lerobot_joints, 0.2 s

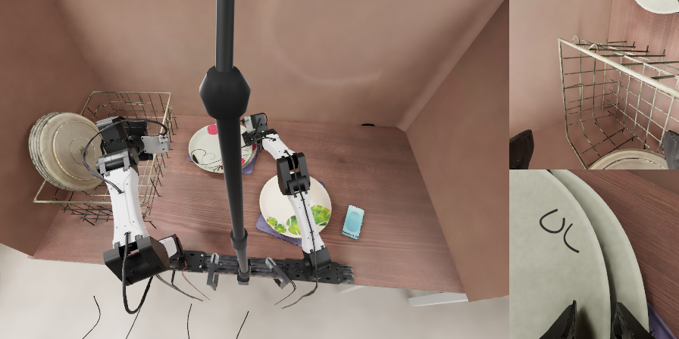R joints 24 151 128 -22 -8 -8, 604 44 46, 58 40 -71, 56 -83 -2, 21. L joints 25 65 71 -40 16 101, 330 365 331, 84 12 -53, -53 -6 -85, 83. Camera -180 -30 964, 54 2 -84, 8 -100 2
{"right_j1.pos": 24.1, "right_j2.pos": 151.1, "right_j3.pos": 127.5, "right_j4.pos": -21.9, "right_j5.pos": -8.1, "right_j6.pos": -7.6, "right_grip.pos": 22, "left_j1.pos": 24.7, "left_j2.pos": 65.0, "left_j3.pos": 71.2, "left_j4.pos": -39.8, "left_j5.pos": 15.9, "left_j6.pos": 101.3, "left_grip.pos": 86}

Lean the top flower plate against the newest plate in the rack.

{"right_j1.pos": 25.5, "right_j2.pos": 151.7, "right_j3.pos": 126.8, "right_j4.pos": -21.1, "right_j5.pos": -13.1, "right_j6.pos": -2.9, "right_grip.pos": 20, "left_j1.pos": 15.4, "left_j2.pos": 61.6, "left_j3.pos": 59.9, "left_j4.pos": -33.7, "left_j5.pos": 20.8, "left_j6.pos": 102.7, "left_grip.pos": 76}
